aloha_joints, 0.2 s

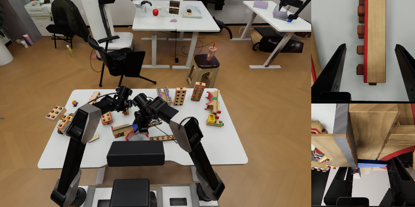R joints 44 129 -117 55 25 120, 289 36 123, -2 52 -86, -95 -28 -14, 38. L joints -28 134 -106 26 23 -28, 500 125 83, 70 9 -71, 12 -99 0, 64. Camera -86 -54 804, 62 -4 -78, -4 -100 1
[-0.489, 2.343, -1.851, 0.446, 0.403, -0.496, 0.68, 0.768, 2.256, -2.035, 0.967, 0.429, 2.097, 0.41]

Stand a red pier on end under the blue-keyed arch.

[-0.490, 2.348, -1.862, 0.450, 0.401, -0.495, 0.69, 0.768, 2.256, -2.035, 0.967, 0.429, 2.097, 0.00]
